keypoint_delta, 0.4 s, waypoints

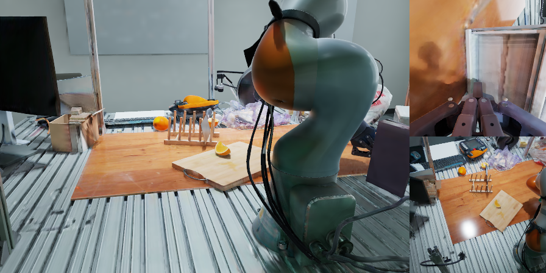R 573 372 972, 67 67 -31, 60 -74 -28, 0. Camera 407, 0 29 96, 100 0 0

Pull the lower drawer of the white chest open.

R505502497500501500500501500
